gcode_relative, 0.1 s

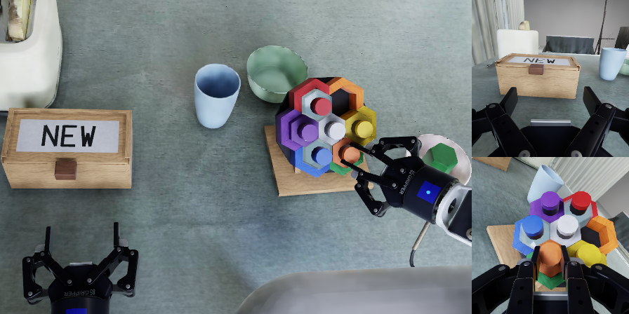R 450 -165 90, 73 58 -36, 66 -47 58, 27. L 351 255 80, 100 -1 -1, -1 -100 5, 88. Camera -24 178 845, 53 -17 -83, -11 -99 13

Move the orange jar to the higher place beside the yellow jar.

T1 G91 G1 X-6.7 Y-0.5 Z7.3 A0.0 B0.0 C0.0 S0.0
